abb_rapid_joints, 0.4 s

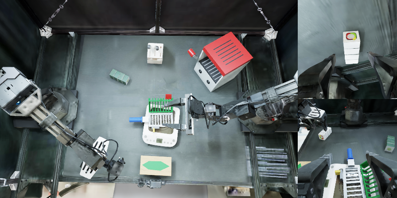R joints 15 -5 52 26 -37 -17, -61 -26 185, 1 97 -24, 100 -1 -1, 62. L joints -41 9 24 -5 73 -17, -203 265 76, 12 26 -96, -92 40 0, 61. Camera -250 27 990, 30 1 -95, 2 -100 0
T_ROB_R: MoveAbsJ [14.6,-4.8,52.0,26.5,-37.0,-17.4], vmax, fine, tool0;
T_ROB_R: g_MoveTo 62.1;
T_ROB_L: MoveAbsJ [-41.2,8.6,23.8,-5.2,73.2,-16.5], vmax, fine, tool0;
T_ROB_L: g_MoveTo 60.9;

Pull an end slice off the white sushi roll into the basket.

T_ROB_R: MoveAbsJ [14.7,-4.8,52.0,26.5,-37.0,-17.4], vmax, fine, tool0;
T_ROB_R: g_MoveTo 62.6;
T_ROB_L: MoveAbsJ [-45.3,0.8,36.5,-2.6,58.8,-20.8], vmax, fine, tool0;
T_ROB_L: g_MoveTo 62.0;
